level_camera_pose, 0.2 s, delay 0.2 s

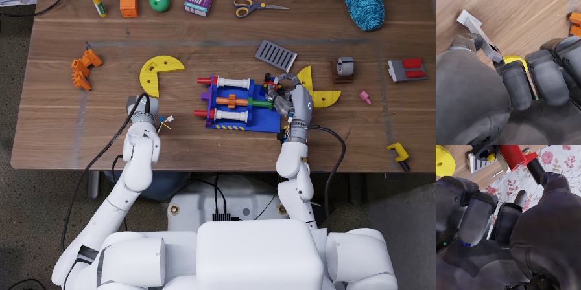R 178 1131 546, -55 49 67, -77 -1 -63, 29, tips -57 -149 229, -55 -185 229, -25 -142 130, -7 -151 124, 12 -154 121. L -210 1181 435, -26 96 -7, -30 -1 95, 13, tips -49 154 223, -51 176 225, -20 146 129, -1 148 123, 18 153 118. Camera 1279, 0 96 29, 100 0 0
R544783386445549567423499437029t500500500i500500500m500500500r500500500l500500500 L447795359474596493470499595013t500500500i500500500m500500500r500500500l500500500

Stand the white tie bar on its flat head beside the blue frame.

R544783386445549567423500437031i500501500 L454796360475597492465499594000
